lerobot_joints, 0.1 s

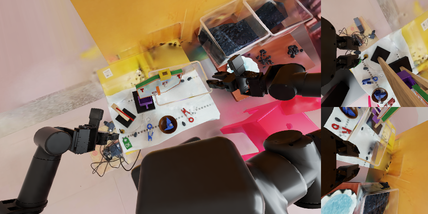R joints 159 -73 -116 -130 -87 1 -14, 359 -383 159, 62 16 -76, 26 -97 0, 29. L joints -35 55 -43 -109 94 81 26, 336 214 74, 6 -23 -97, -59 -80 15, 16. Camera 158 26 900, 24 -13 -96, -45 -89 1
{"right_j1.pos": 159.4, "right_j2.pos": -72.7, "right_j3.pos": -116.5, "right_j4.pos": -130.1, "right_j5.pos": -86.9, "right_j6.pos": 0.8, "right_j7.pos": -14.5, "right_grip.pos": 35, "left_j1.pos": -35.4, "left_j2.pos": 55.2, "left_j3.pos": -42.8, "left_j4.pos": -109.4, "left_j5.pos": 93.6, "left_j6.pos": 80.8, "left_j7.pos": 25.5, "left_grip.pos": 20}

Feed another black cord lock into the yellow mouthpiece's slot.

{"right_j1.pos": 159.4, "right_j2.pos": -72.7, "right_j3.pos": -116.5, "right_j4.pos": -130.1, "right_j5.pos": -86.9, "right_j6.pos": 0.8, "right_j7.pos": -14.5, "right_grip.pos": 37, "left_j1.pos": -45.3, "left_j2.pos": 53.1, "left_j3.pos": -50.4, "left_j4.pos": -102.5, "left_j5.pos": 88.3, "left_j6.pos": 80.9, "left_j7.pos": 17.5, "left_grip.pos": 0}
